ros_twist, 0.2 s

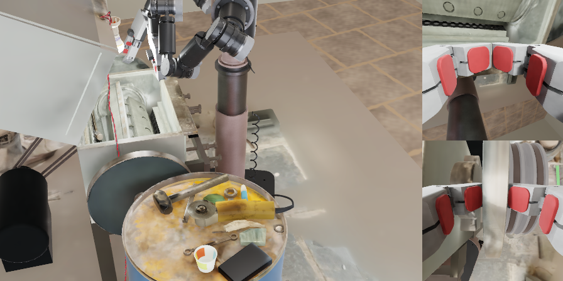R 558 -222 76, 46 17 -87, 34 -94 -1, 16. L 327 58 164, 6 -34 -94, 36 -87 34, 0. Base. Head 24 60. Camera -88 2080 1378, 7 -79 -61, -100 -9 0

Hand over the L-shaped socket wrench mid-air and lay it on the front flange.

right_twist: {linear: {x: -0.009, y: -0.002, z: -0.003}, angular: {x: -0.01, y: -0.01, z: 0.00}}
right_gripper: {position: 0.015}
left_twist: {linear: {x: 0.000, y: 0.000, z: 0.000}, angular: {x: 0.00, y: 0.00, z: 0.00}}
left_gripper: {position: 0.000}
cmd_vel: {linear: {x: 0.000, y: 0.000}, angular: {z: 0.00}}
head: {pan: 0.00, tilt: 0.00}
